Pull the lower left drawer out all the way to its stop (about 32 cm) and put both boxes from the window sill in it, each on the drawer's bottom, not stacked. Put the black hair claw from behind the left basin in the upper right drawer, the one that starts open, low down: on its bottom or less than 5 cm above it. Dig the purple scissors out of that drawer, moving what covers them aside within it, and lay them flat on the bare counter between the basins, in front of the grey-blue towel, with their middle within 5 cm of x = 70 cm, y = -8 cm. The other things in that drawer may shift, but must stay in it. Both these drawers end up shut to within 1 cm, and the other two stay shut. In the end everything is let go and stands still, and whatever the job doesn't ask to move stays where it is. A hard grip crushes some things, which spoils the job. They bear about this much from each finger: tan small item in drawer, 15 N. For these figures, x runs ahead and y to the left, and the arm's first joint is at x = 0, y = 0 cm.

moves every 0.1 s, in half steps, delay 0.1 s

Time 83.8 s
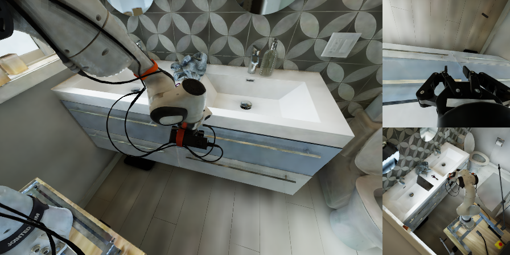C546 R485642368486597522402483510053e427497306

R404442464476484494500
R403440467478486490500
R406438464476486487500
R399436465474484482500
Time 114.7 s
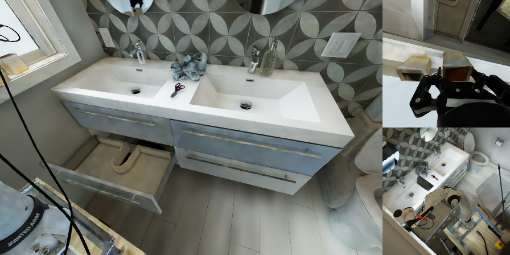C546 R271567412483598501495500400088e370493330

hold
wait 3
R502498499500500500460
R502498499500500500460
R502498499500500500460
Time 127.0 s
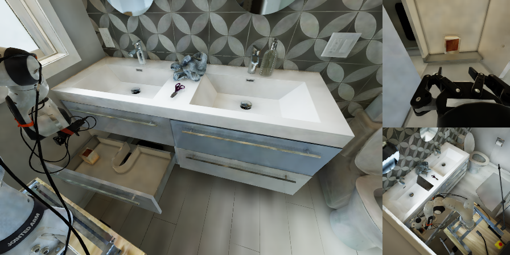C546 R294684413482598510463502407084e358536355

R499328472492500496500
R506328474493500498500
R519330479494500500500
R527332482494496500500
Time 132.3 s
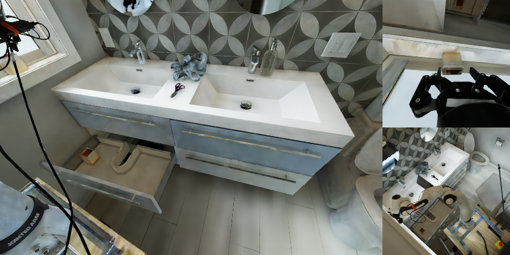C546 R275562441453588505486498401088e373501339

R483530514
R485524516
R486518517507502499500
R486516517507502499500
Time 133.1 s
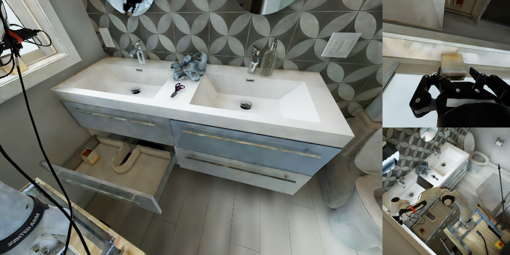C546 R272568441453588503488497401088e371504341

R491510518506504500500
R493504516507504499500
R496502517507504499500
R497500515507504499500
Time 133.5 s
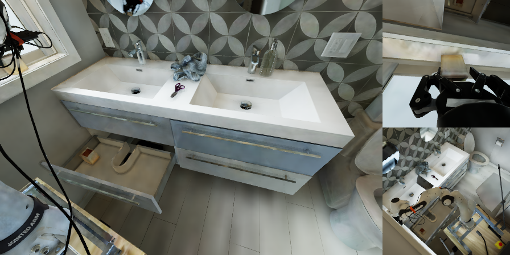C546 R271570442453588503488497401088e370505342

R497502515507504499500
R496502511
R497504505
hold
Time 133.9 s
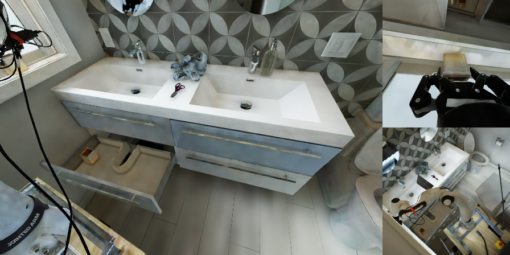C546 R270570443453588506487500401088e370505342

hold
hold
hold
hold
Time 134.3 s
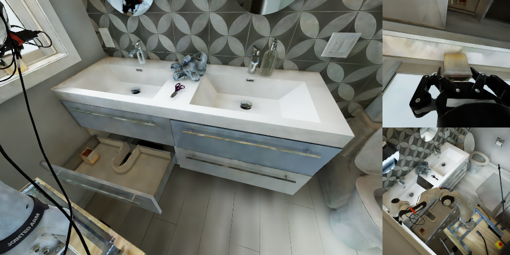C546 R270570444453588506486500401088e370506342

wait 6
R504498499
R504498499
R504498499
R504498499
R502498499
hold
hold
hold
R500498497500498500460
R500498497500498500460
R500498497500498500460
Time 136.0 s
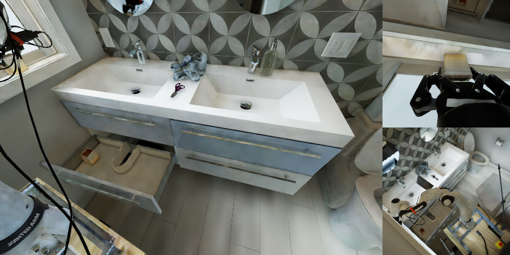C546 R270570444453588506486500401080e370506342

R500498497500500500460
R500500497500500500460
R502502499500500500460
R502502499500500500460
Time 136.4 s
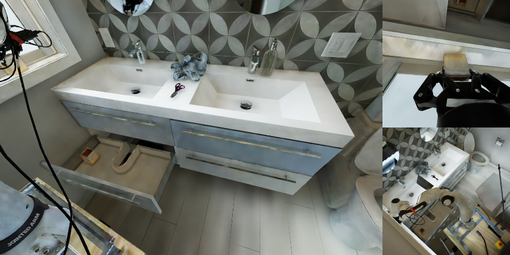C546 R270570444454588507486500401067e370505342

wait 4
R509480495
R518460490
R540458474498498501490
R558460454
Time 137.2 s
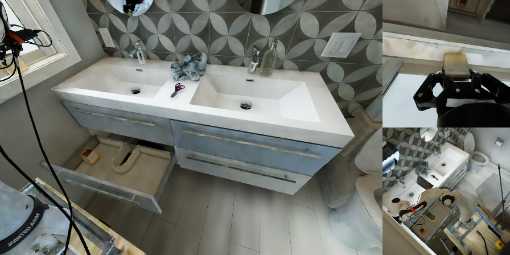C546 R272569444454588507486501401067e371504341

R564470443
R573478435
R574482432500496500490
R572482431
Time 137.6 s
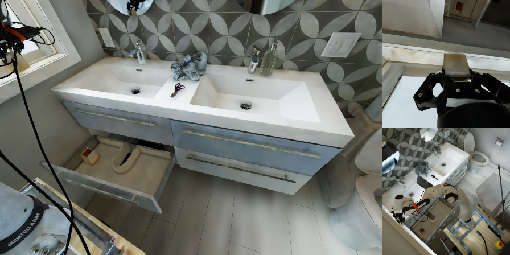C546 R282566437454589505487499401067e377496334

R553482448
R551484446504496502490
R549486443504496505490
R555486438504496505490
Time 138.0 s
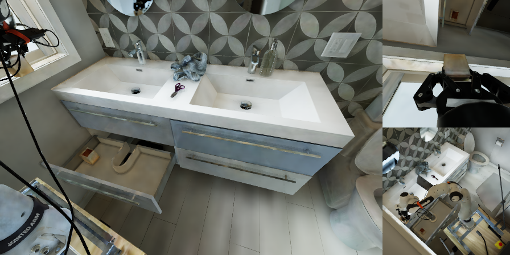C546 R293567428455589503488498401067e382489325

R544484452505498503490
R539492451507498502490
R531502447510496502490
R530508440508494504490
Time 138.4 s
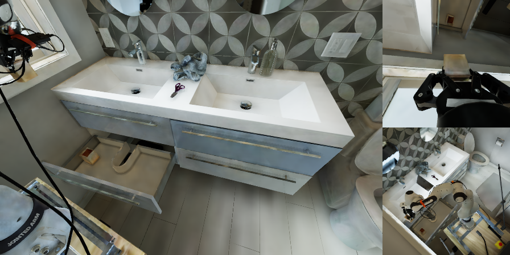C546 R301570420454589501489496401067e382483315

R522502455510496502490
R521506456510496499490
R515510456511496501490
R513518450511494501490
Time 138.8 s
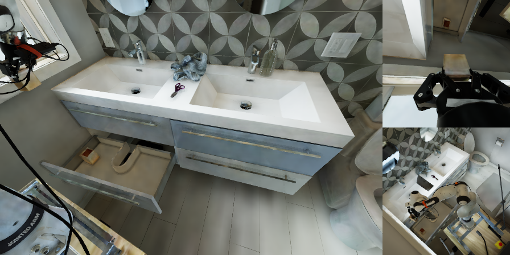C546 R308577410453588500491495401067e377479305

R506508464512494498490
R504512465512494498490
R500516466511492501490
R500524463511490501490
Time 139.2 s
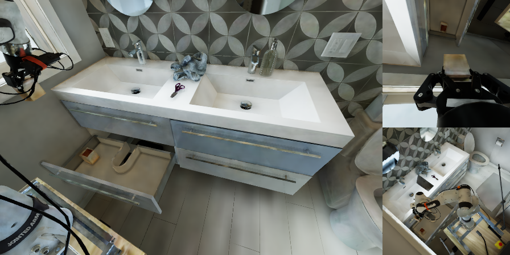C546 R313585402454589500491495401067e369477297

R495512475511492504490
R489518481511492504490
R481524484511490504490
R477536483511490507490
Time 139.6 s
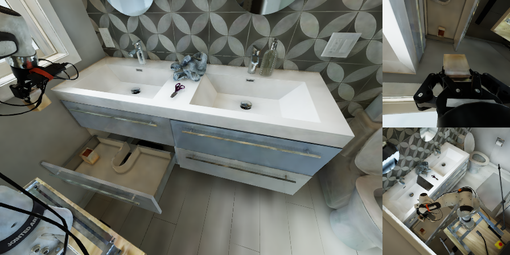C546 R319594395455589500492496400067e364477293

R468522490509490508490
R462528495508490509490
R456536503508490512490
R451550505508488512490
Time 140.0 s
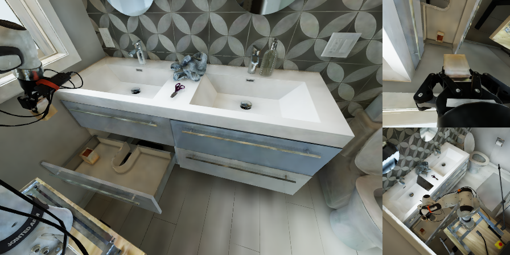C546 R323603390458591501493497400067e365477294

R448538507506488513490
R445544513504486515490
R443548519504488515490
R446560523504488515490
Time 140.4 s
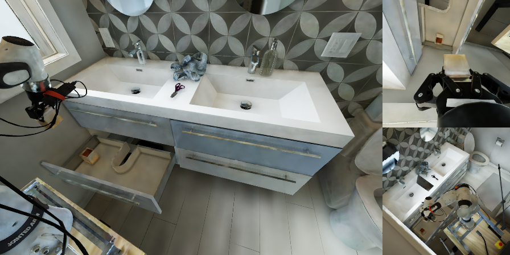C546 R324614387458591501495499400067e374478302

R444546524502492514490
R444554524502492514490
R445560525500494513490
R448570526502494512490
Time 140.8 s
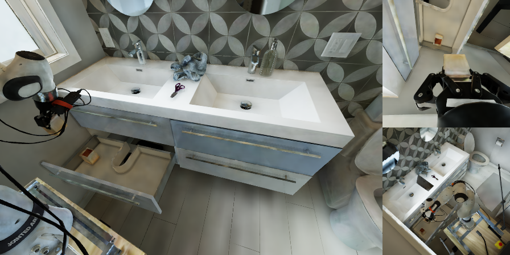C546 R325624385457590500498499400067e384483314

R448556526501494510490
R450560524501494510490
R452566527502494509490
R453576532505494509490
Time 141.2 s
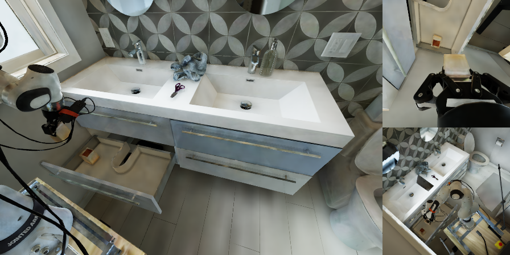C546 R324636384456590498500498400067e389489324

R452560533503494510490
R452568533503494510490
R454574536503492510490
R457586536505492509490
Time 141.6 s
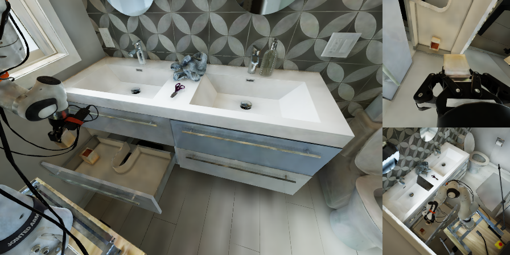C546 R324646382456590498500498400067e392497333

R456572535505492509490
R456578532504494507490
R456584532504494507490
R459594532504492507490
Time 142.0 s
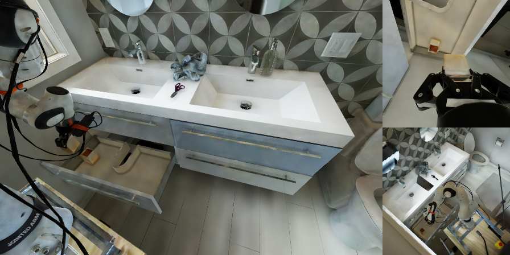C546 R325657382456590498502498400067e394506341

R459578532504492507490
R459586532504494507490
R460592534504494507490
R462602532505494506490
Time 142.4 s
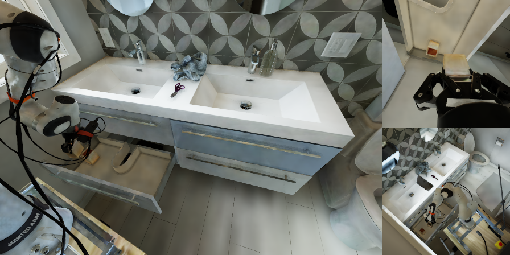C546 R324668382455589497503498400067e395516348

R462610530505494506490
R462616530504496505490
R461614528504496505490
R462616530504496505490
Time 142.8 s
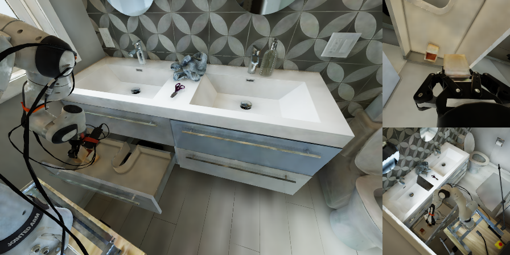C546 R325681382455589496504498400067e395528353

R462618530504496505490
R465616530504496505490
R465620530504496505490
R465622527504496505490
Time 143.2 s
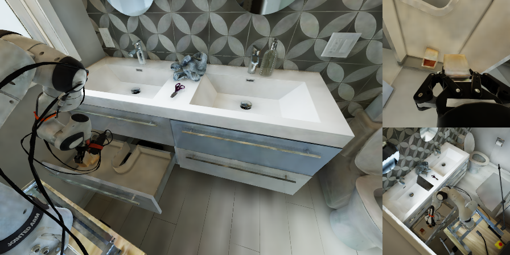C546 R324695382455589496504498400067e395541357

R467620526505496503490
R467620523505496503490
R468614522505496503490
R468604522505496503490
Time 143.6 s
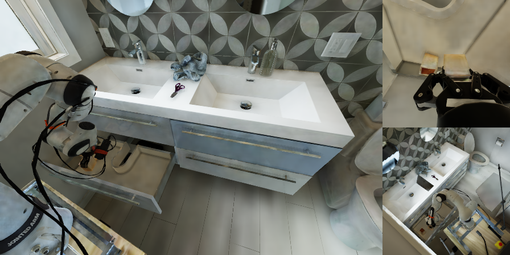C546 R324708383454589496504498400067e394554359

R471586522
R471576519
R473566518
R473556515
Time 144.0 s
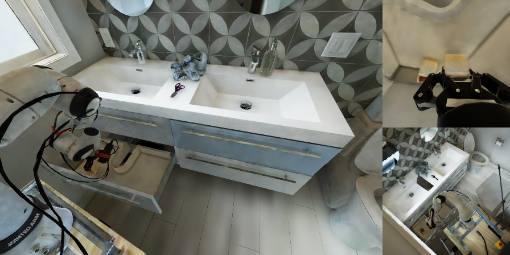C546 R323718383453588497504499400067e393564358

R475552514
R475548511
R477546509
R477544507
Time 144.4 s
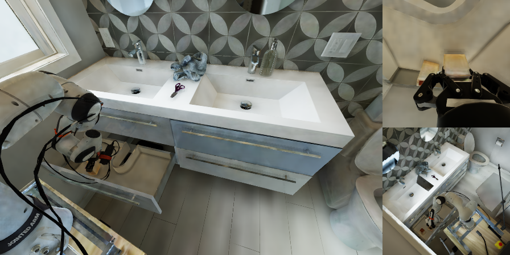C546 R323722384453588498504499400067e393568358

R477544507
R477544507
R477540507
R477534504
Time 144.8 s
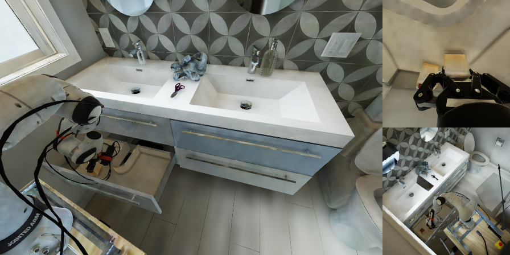C546 R323724385453588498504500400067e392571358

R477530504
R477526504
R479524503
R479524503
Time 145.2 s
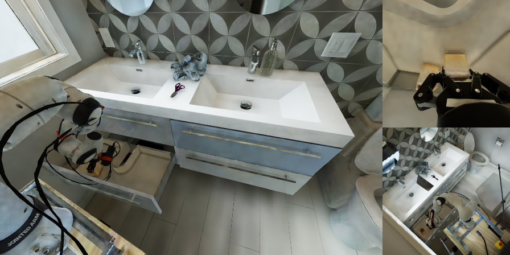C546 R322726385453588498504500400067e392572357

R480522501
R487516503
R495510507
R501502507
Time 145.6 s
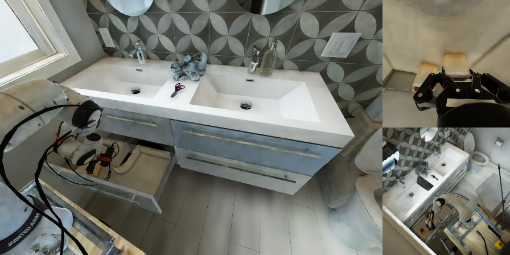C546 R320728384453588497506500400067e390575357

R501502504
R503502503
R503502503
R503502503499502498520
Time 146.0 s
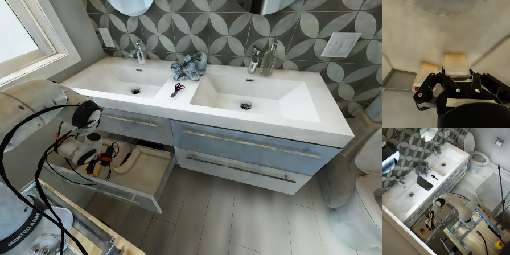C546 R319728385453588497507500400067e389575357

R503502503499502498520
R503502503499502498520
R503502500499502498512
hold
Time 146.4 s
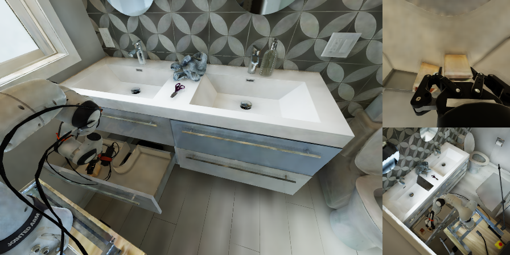C546 R319729385453588497507500400085e389575357

R503498497
R503498497
hold
hold
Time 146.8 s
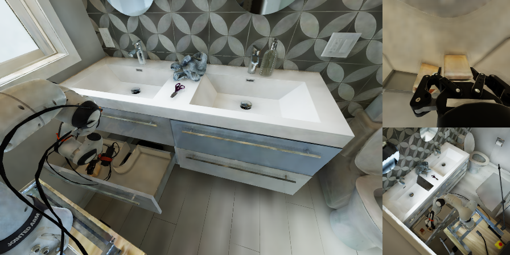C546 R320729385453588497506500400086e389575357

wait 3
R512472498
R524450498
R530420495
R535396494
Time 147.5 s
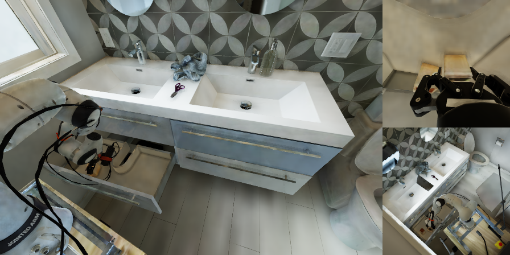C546 R320727385453588497506500400086e389573358

R519366489502498496500
R503344482504496492500
R482326476505492488500
R471318469506492482500
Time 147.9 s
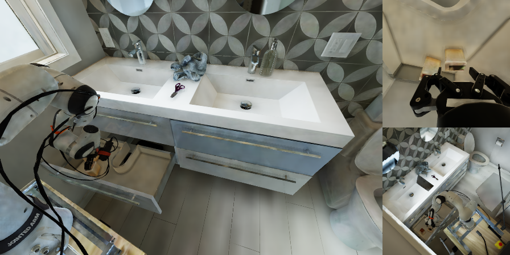C546 R322713386454589497507500400086e391559359

R482362473505494485487
R472374455507492481487
R464384442507492478490
R456410427507492478476
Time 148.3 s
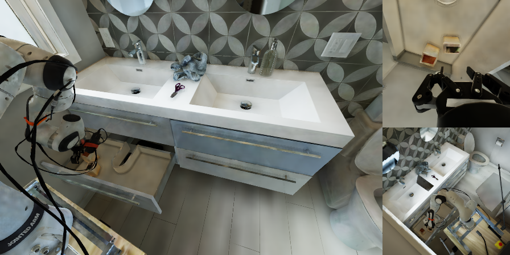C546 R316694382460591496511501401074e382539358

R452430422509492477477
R454450424510492478480
R475466445510494484490
R476472450510494484475
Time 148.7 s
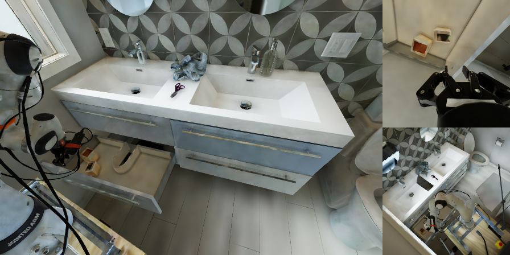C546 R306685370468595496516501401050e366527354

R473476450510494484476
R465478443510494484476
R470478455510496487486
R464488452510496487474
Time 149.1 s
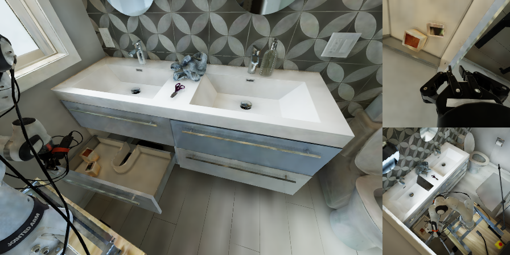C546 R300684361475597496520501402028e352524349

R464498452510496487479
R461508444511494485482
R470506462509496489492
R478530480509498495500
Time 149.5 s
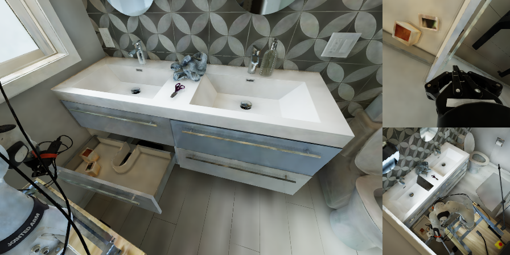C546 R294685351482598497523501403004e338523342

R487554498507500496500
R495582507506502498500
R499578508504502499490
R495590507506500500496
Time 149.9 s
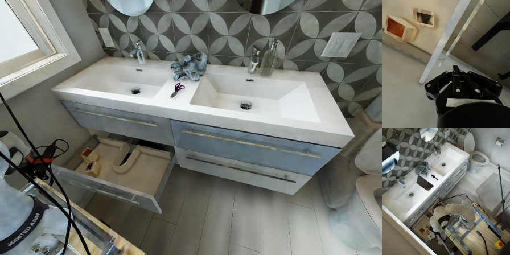C546 R292690348485599498524502403004e331527339

R492598506507500502497
R491582508507498502500
R493566516507498502500
R496548527505496503500
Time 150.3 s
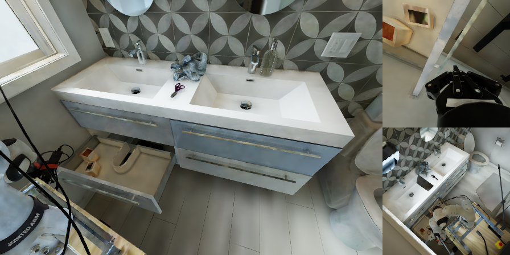C546 R292701347486599498523502403000e329537341

R497528531505496503500
R499518533505496503500
R501512528504496505500
R502510527503496503500
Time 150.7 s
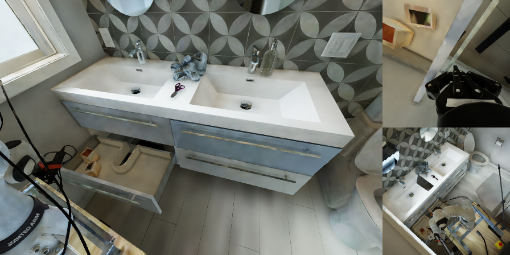C546 R292705351486599500522503403000e328541342

R505510525
R506510529
R513510549504504502500
R519508568507510502500
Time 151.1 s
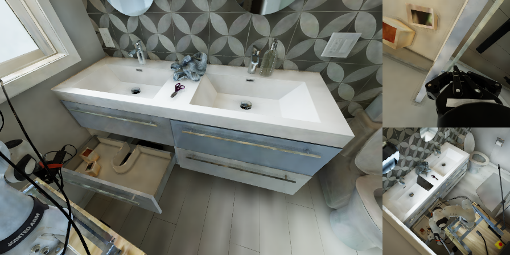C546 R292705352485599500523503403000e329541342

R526508596511522504500
R533508616514530504500
R532508609514528504500
R534508618515530503500
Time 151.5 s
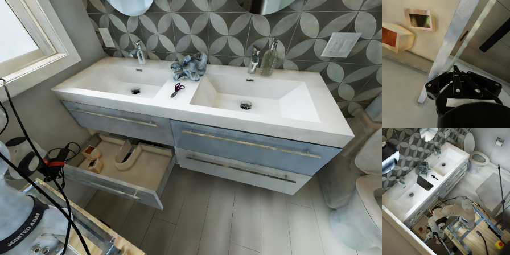C546 R294705359485599503514505401000e330541344

R536508619518534503500
R530508598517528501500
R532508599517532501500
R534508602517534501500
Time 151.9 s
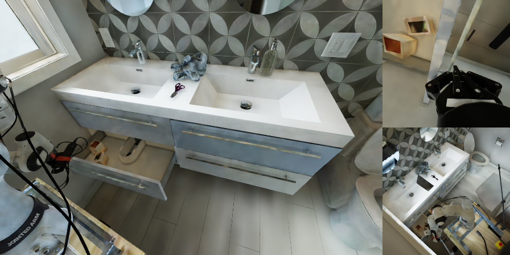C546 R298705372485598510501510401000e333543346

R528510586515530503500
R532510593517532501500
R536508604517534501500
R532508591517528501500
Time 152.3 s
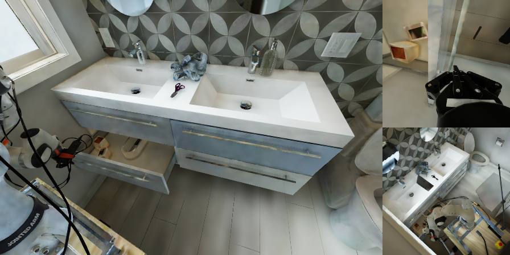C546 R300705382486598516486514402000e334545347

R537508600518530500500
R541508607518534500500
R536508592517530499500
R539508601517532499500
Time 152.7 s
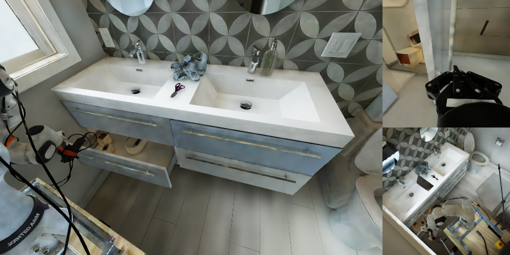C546 R303705393488597522472518406000e334547347

R541508607519534497500
R535510591517528499500
R538510597517530499500
R539510601516534500500
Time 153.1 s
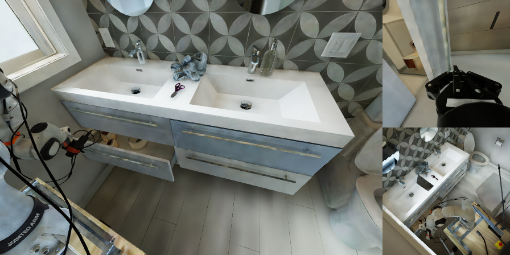C546 R306705404492595529459524412000e332550346

R534510586513528500500
R535510594514530498500
R539510598516532500500
R534510584514526498500
